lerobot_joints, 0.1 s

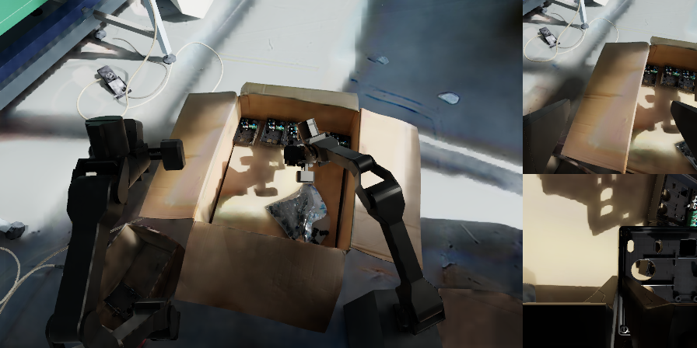R joints 21 151 110 -21 -1 -67, 545 -91 98, 43 18 -89, 90 -7 42, 2. L joints 0 69 75 -43 0 -1, 355 304 481, 79 -1 -62, 1 -100 2, 86. Camera -48 50 1061, 48 0 -88, -3 -100 -2
{"right_j1.pos": 21.2, "right_j2.pos": 151.1, "right_j3.pos": 109.5, "right_j4.pos": -20.8, "right_j5.pos": -0.8, "right_j6.pos": -66.6, "right_grip.pos": 2, "left_j1.pos": -0.2, "left_j2.pos": 69.4, "left_j3.pos": 74.5, "left_j4.pos": -43.4, "left_j5.pos": 0.1, "left_j6.pos": -1.1, "left_grip.pos": 100}

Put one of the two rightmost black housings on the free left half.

{"right_j1.pos": 26.4, "right_j2.pos": 150.1, "right_j3.pos": 108.8, "right_j4.pos": -26.2, "right_j5.pos": -4.3, "right_j6.pos": -73.8, "right_grip.pos": 0, "left_j1.pos": -0.2, "left_j2.pos": 69.4, "left_j3.pos": 74.5, "left_j4.pos": -43.4, "left_j5.pos": 0.1, "left_j6.pos": -1.1, "left_grip.pos": 100}
